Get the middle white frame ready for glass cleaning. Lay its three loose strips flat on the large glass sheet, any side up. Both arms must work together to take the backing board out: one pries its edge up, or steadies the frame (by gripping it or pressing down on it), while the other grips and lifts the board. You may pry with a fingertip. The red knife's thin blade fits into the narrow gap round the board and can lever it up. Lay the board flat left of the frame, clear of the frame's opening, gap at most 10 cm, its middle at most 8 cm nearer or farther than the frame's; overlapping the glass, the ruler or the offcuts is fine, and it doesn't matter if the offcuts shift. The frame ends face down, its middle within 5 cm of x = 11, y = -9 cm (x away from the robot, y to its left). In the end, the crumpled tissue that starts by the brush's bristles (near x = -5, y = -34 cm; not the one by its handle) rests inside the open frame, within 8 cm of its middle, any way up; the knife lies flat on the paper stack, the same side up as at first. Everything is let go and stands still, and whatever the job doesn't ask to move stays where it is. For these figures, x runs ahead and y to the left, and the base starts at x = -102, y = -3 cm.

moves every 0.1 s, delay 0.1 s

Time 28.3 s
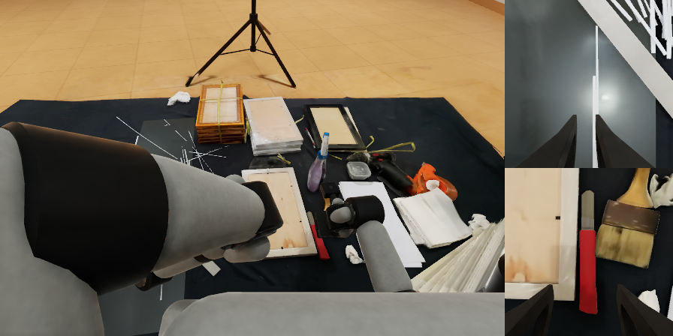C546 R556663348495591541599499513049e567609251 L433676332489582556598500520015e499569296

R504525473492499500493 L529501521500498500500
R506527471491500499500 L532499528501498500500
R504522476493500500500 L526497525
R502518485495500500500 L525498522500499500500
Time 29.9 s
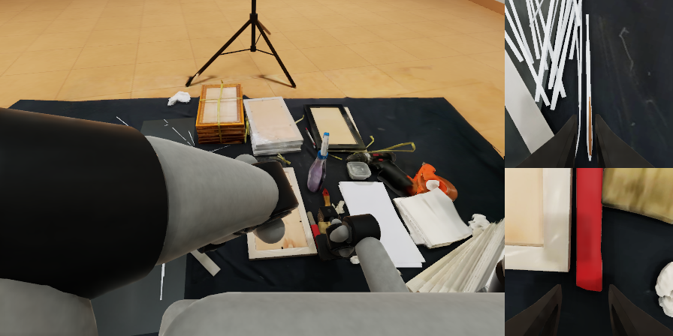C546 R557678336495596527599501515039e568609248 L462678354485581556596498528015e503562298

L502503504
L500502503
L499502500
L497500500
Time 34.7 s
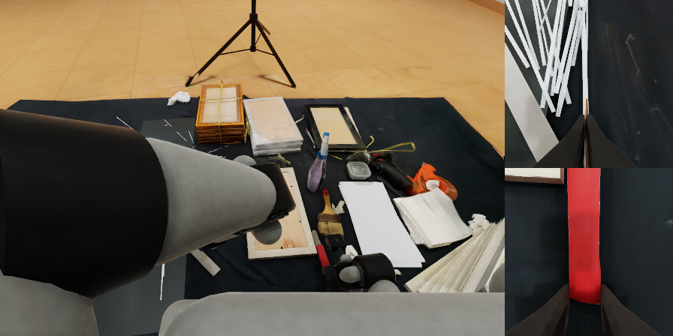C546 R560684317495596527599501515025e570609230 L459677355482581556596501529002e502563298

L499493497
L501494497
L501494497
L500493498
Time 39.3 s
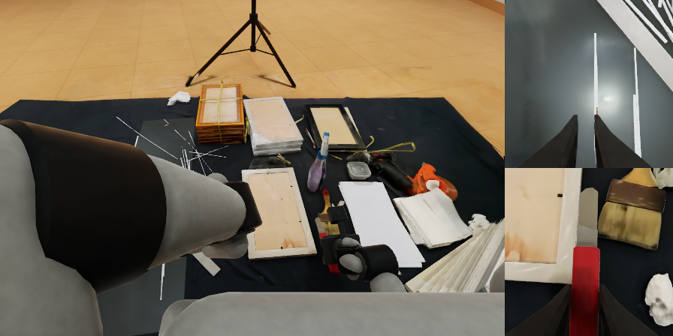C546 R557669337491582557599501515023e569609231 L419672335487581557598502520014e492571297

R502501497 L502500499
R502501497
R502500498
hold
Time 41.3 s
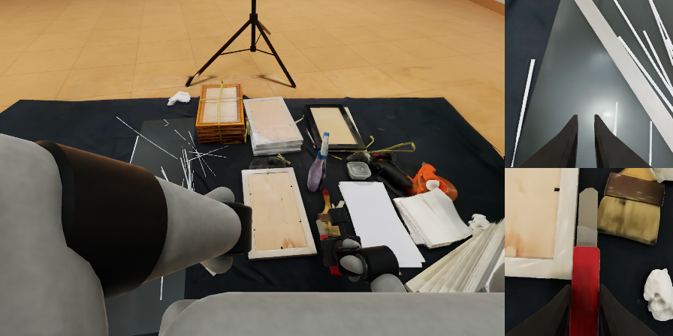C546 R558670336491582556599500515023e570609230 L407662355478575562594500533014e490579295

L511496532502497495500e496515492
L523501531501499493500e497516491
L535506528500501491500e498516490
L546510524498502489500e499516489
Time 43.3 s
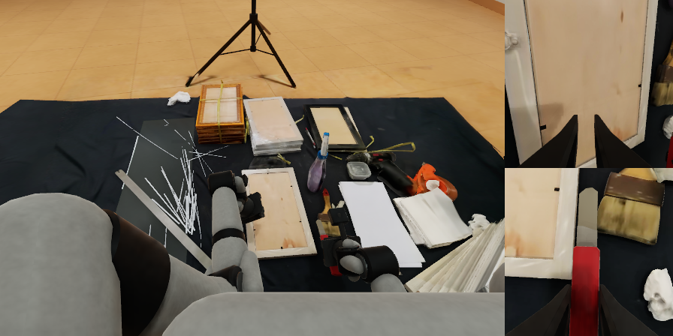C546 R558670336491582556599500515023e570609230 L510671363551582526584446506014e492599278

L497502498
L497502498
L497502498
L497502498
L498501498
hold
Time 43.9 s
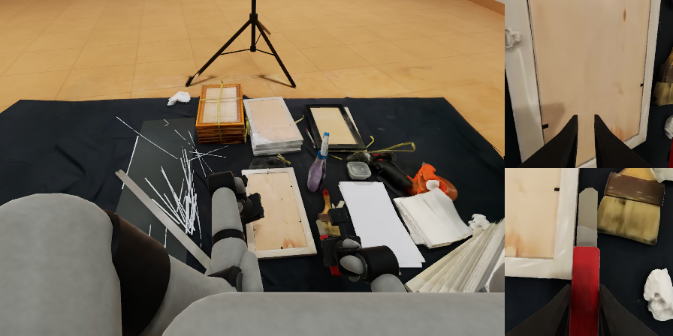C546 R558670336491582556599500515023e570609230 L510672363551582526584446507014e492599278

hold
hold
hold
R500495500496495495490 L500499501500500500486
R500492500493490491490 L500500502500500500486
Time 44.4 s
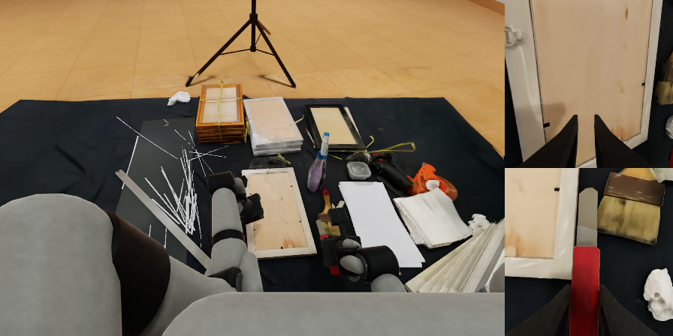C546 R558670335492584554599500515023e571609231 L510672362550582526584446507008e492599278

R499485507494486489490 L500512502
R498482509494486489490 L500525502
R498484508493486489490 L498522502
R497485508494486489490 L498513503
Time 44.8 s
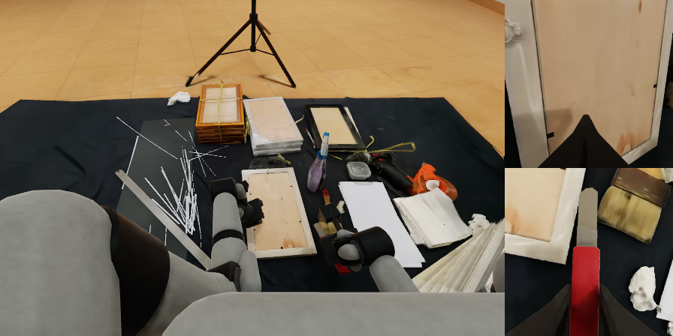C546 R558667335497590543594488532023e579606240 L511679361551583525584446507000e491598279

R499487509493486489490 L498504506
R499489507492486489490 L497501505
R499488509493486489490 L498502502
R499487510493487489490 L498503501
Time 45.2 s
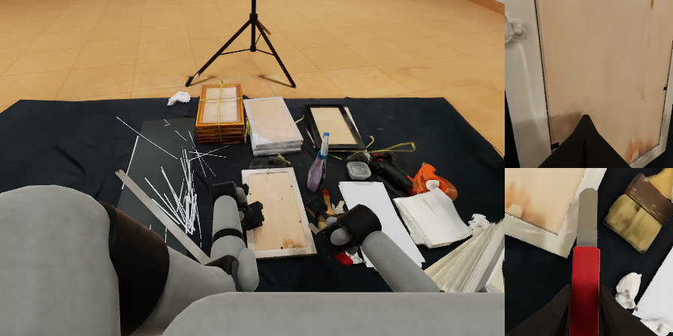C546 R556663337503594533583479552023e587601253 L511682362551582525584446506000e490597281

R499489510493487488490 L498502501
R499488511493487488490 L498502501
R498488512493487489490 L497502501
R498487513493487489490 L497502500
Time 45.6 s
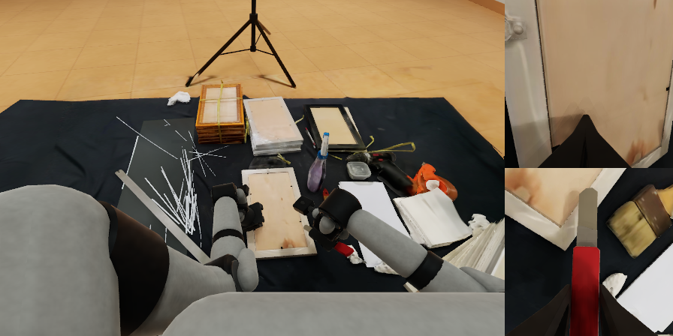C546 R554661338514596523567474569023e591591269 L511683362551582525584446506000e490597281

R497487513493487489490 L497500502
R496488513493487490490 L497500502
R492488514493487490490 L497500502
R492488514493487490490e480459541 L497500501
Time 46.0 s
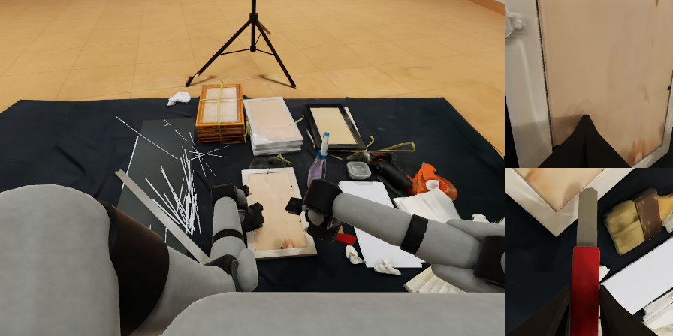C546 R555658340527595515549473583023e589579284 L511683362551582525584446506000e490597281

R490488515493486490490e474458538
R491487519495486490490
R489488518494486491490
R488491515493486490490
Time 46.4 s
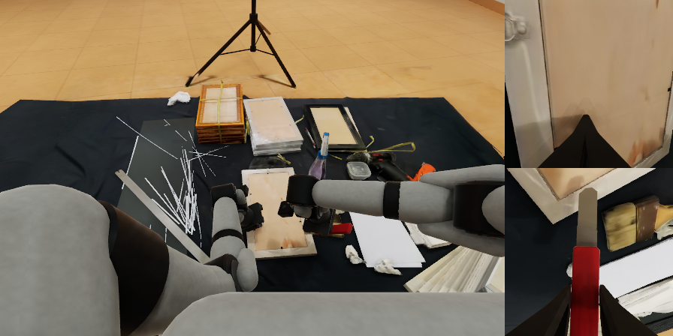C546 R554657343539592509529479593023e579565297 L510683362551582526584446506000e490597281

R488492515493486490490
R486492516494486490490
R487494514494486491490
R488497512494487492490e464486506
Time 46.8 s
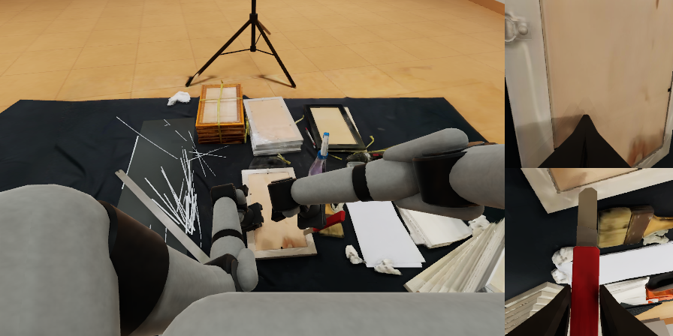C546 R551656346551586507509487599023e565556304 L510683362551582526584446506000e490597281

R491497509495491494490e472490503
R492499507497494496490
R493502506498494497490
R496505503497495496490
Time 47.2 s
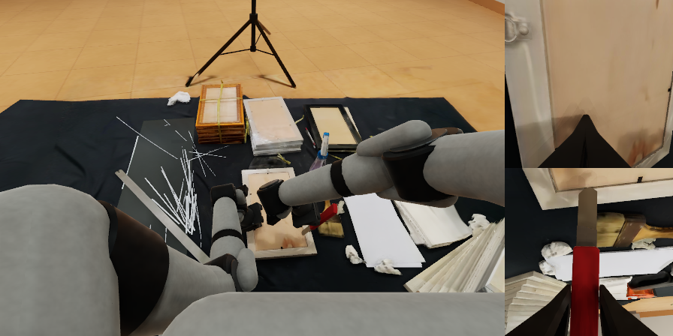C546 R549656349557582508496492600023e555554305 L510683362551582526584446506000e490597281

R496504501497497497490
R495502500498498499490
R496500500
hold
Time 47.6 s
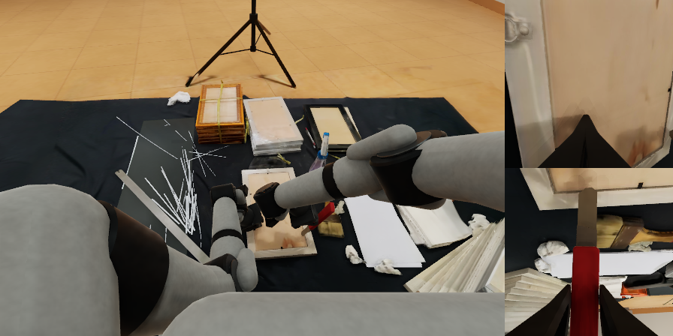C546 R548657350559580508493495600023e552555304 L510683362551582526584446506000e490597281

hold
hold
hold
hold
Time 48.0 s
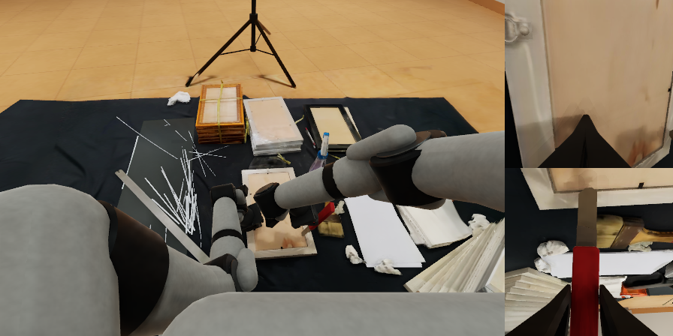C546 R549657350559580508493495600023e552555304 L510683362551582526584446506000e490597281

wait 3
L500501500
L500502499
hold
L501502499
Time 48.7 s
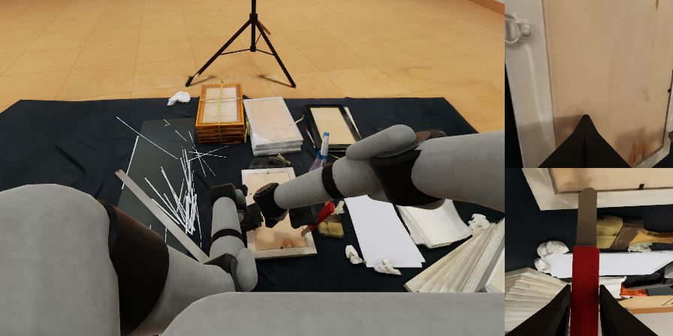C546 R548657350559580508492495600023e552555304 L510683362551582526584446507000e490597281

L501502499
L501502498
L501502498
L501502498
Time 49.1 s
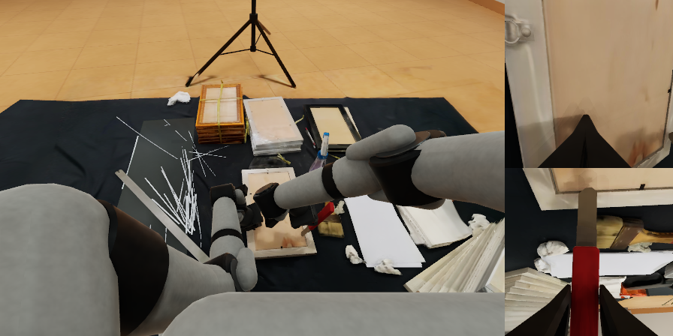C546 R548657350559580508492495600023e552555304 L510683363551582527584446506000e490597281

L501502498
L501502497
L501502497
L501502498
L501502498
L501502497
L501502497
L501502497
L501502497
R500500501 L499502497
R500501501 L497503497
R500502500 L495503496
R500502500 L494503496
R500502501 L493503496
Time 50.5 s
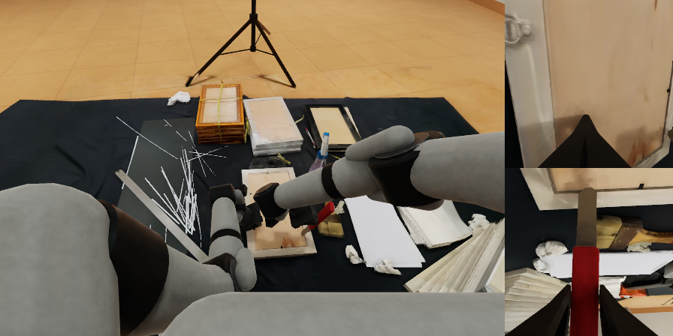C546 R549658350559580509492495600023e552555304 L510683363552581527583445506000e489597281

L493503494
R499502500 L494502495
R499502501 L496503494
R500502501 L498502495
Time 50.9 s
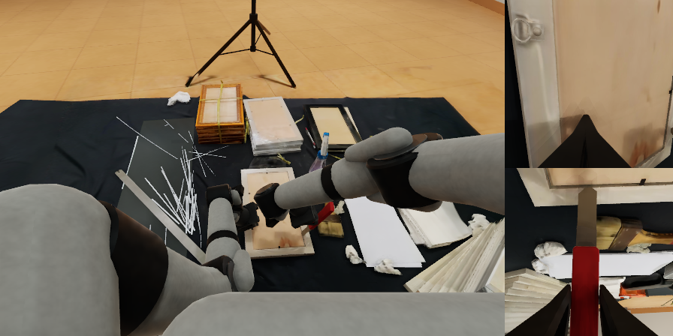C546 R549658351560580509492495600023e551556304 L507683363551581528584445506000e488597281

R500502501 L498501495
L499501494
L501502494
R498500499 L502503495
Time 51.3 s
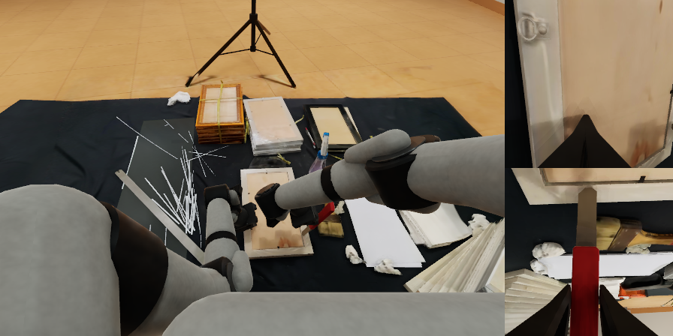C546 R549659351560580509492495600023e551556304 L506683363551582528584446507000e488598280

L502502496
L502501496
L502502496
L502501496
L502501496
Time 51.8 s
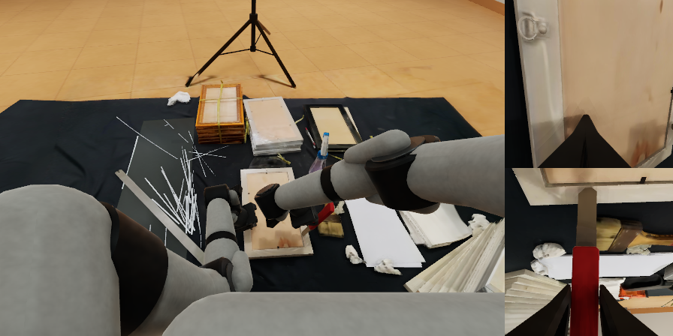C546 R549659351560580509492495600023e551556304 L506683362551582527584446506000e488598280

L501501497
L501501498
L501501498
L501501498
L501501498
L501501498
L501501498
L501501498
L501501498
L501501498
L501501498
R494499500500501500490 L500501498
R488500499500502500490 L501502498
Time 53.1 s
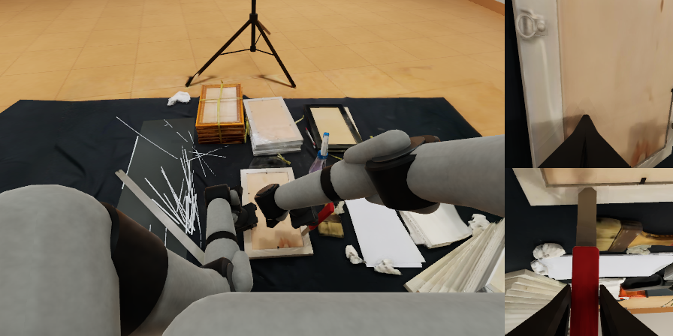C546 R549659351560580508492495600023e551557304 L506683362551582527584446506000e488598280

R493501500 L501502498
R501502500 L501502498
R507502501 L501502498
R507502501 L500502498
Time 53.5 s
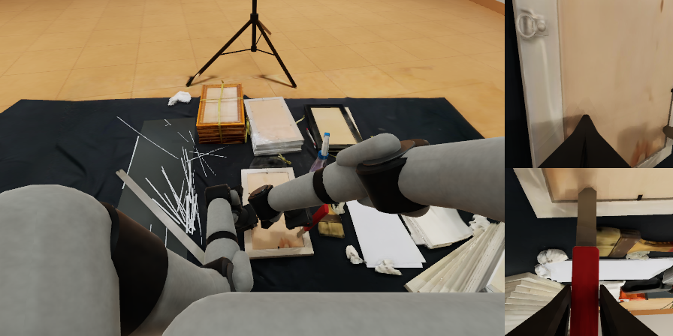C546 R545660350559580508493496600023e548558303 L506683362551582527584446506000e488598280

R506502500 L500502498
R507502500 L500502498
R508502499 L500502498
R508502497 L500502498
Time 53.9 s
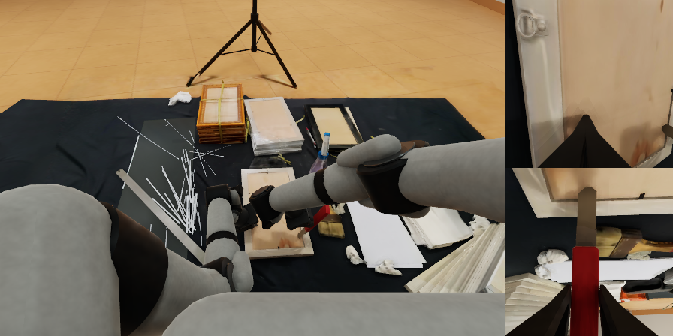C546 R546661350559580508493496600023e549558303 L506683362551582527584446506000e488598280

R508502494 L500502498
R509503493 L500502498
R510503491 L500502498
R510503489 L499502498
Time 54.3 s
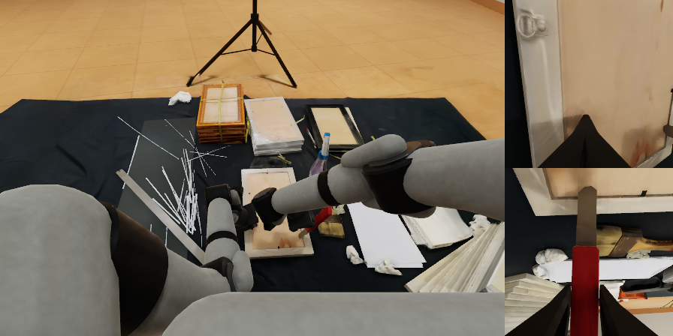C546 R547661350559580509492494599023e551558303 L506683362551582527584446506000e488598280

R510504487 L500502498
R508505487 L500502498
R503505490 L499502498
R499506492499501499490 L500502498
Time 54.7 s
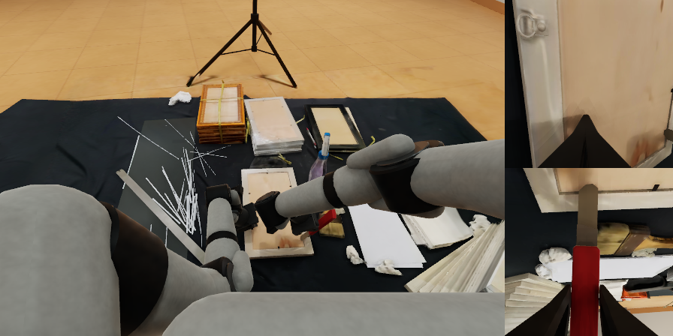C546 R549661347559580510492493599023e553558303 L506683362551582527584446506000e488598280

R497506493 L500502498
R497506493499499498490 L500502498
R494506493499497498490 L500502498
R494507492499497499490 L499502498
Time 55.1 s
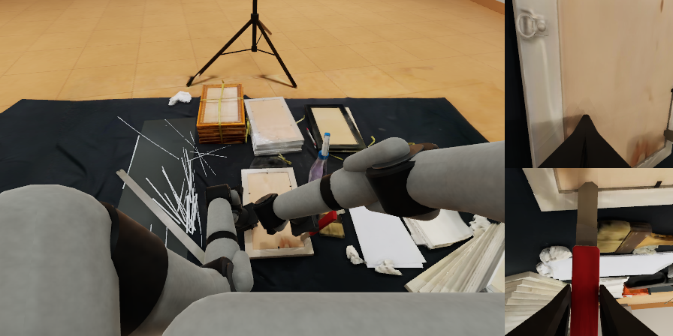C546 R549661347562578511492492599023e552559303 L506683362551582527584446506000e488598280

R494509491498497501490 L500502498
R495509492 L500502498
R496508491 L500502498
R495508491 L500502498
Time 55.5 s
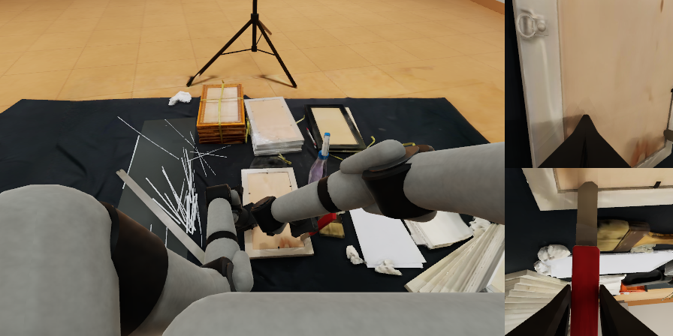C546 R549661347563577513491492599023e550559303 L506683362551582527584446506000e488598280

R496508491 L500502498
R496508491 L500502498
R496508491 L500502498
R496508491 L500502498
R495508491 L500502498
R496508491 L500502498
R496508491 L499502498
R495508491 L500502498
R495508491 L500502498
R496508491 L499502498
R498506496497502501490 L500502498
R500504501496505501490 L500502498
R499504500496504502490 L499502498
R499501499498501500490 L500502498
R498497499 L500502498
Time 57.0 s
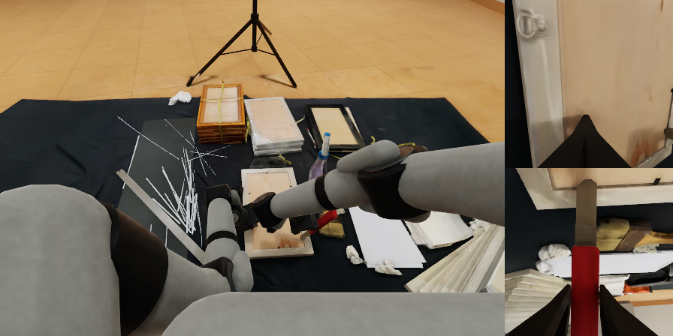C546 R550661348563577508494494600023e549560303 L506683362551582527584446506000e488598280

R498498498499500498490 L500502498
R502498500 L500502498
R505498501 L499502498
R507499501 L500502498
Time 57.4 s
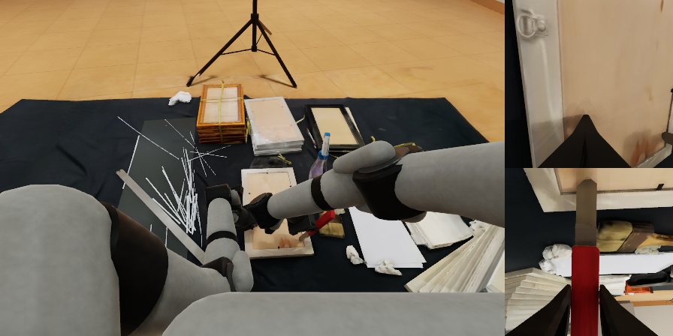C546 R548661347564577507494496600023e547560302 L506683362551582527584446506000e488598280

R507499500 L500502498
R505500499 L500502498
R505501497 L500502498
R505501496 L500502498
R506501495 L500502498
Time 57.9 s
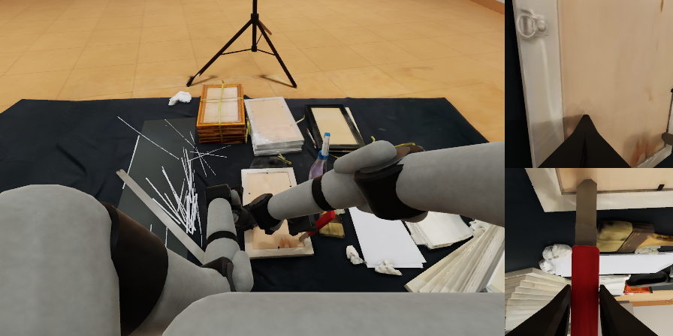C546 R548661347564577508494495600023e548560303 L506683362551582527584446506000e488598280

R505502494 L500502498
R505502495 L500502498
R504502496 L499502498
R504501497 L500502498
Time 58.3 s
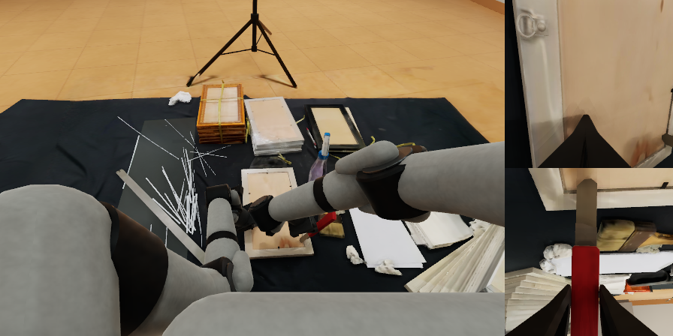C546 R549661346564576508493495600023e549560303 L506683362551582527584446506000e488598280

R504502497 L500502498
R504501497 L500502498
R504501497 L500502498
R502501497 L499502498
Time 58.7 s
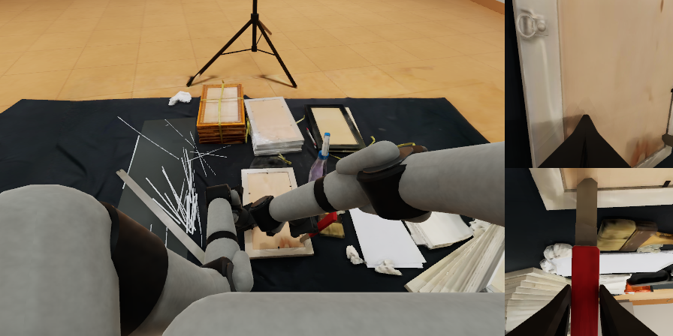C546 R550661346564576508494495600023e549560303 L506683362551582527584446506000e488598280

L500502498
L500502498
L499502498
L500502498
L500502498
L500502498
R499498500500500498490 L500502498
R498495500500501497490 L500502498
R500495500500501497490 L499502498
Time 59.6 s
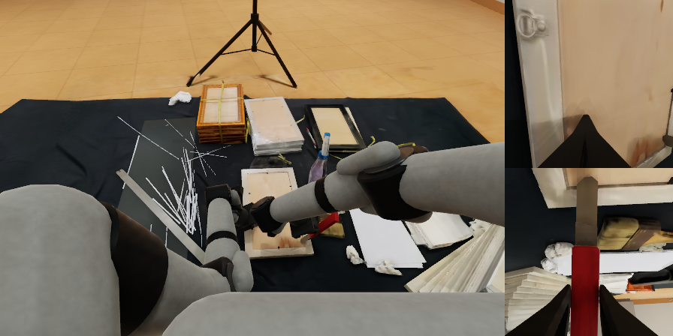C546 R550661345565576507494495600023e549560302 L506683362551582527584446506000e488598280

R501495503500500497490 L499502498
R503495504 L500502498
R504496506 L500502498
R503496506 L500502498
